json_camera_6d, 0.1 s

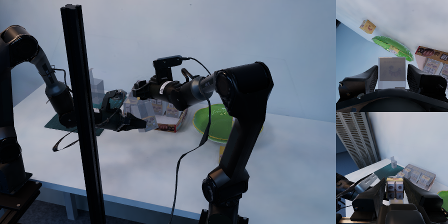R -69 -80 1202, -53 -17 83, 85 -21 49, 42. L -91 38 1253, 87 15 47, -48 4 88, 46. Camera 803, 0 -86 -52
{"right": {"position": [-0.069, -0.080, 1.202], "rotation": [-0.095, -0.962, -0.255, 0.846, -0.214, 0.489], "gripper": 0.042}, "left": {"position": [-0.091, 0.038, 1.253], "rotation": [-0.115, 0.988, -0.107, -0.477, 0.039, 0.878], "gripper": 0.046}}

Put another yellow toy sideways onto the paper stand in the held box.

{"right": {"position": [-0.073, -0.083, 1.208], "rotation": [-0.092, -0.959, -0.267, 0.846, -0.217, 0.487], "gripper": 0.032}, "left": {"position": [-0.091, 0.038, 1.253], "rotation": [-0.115, 0.988, -0.107, -0.477, 0.039, 0.878], "gripper": 0.037}}
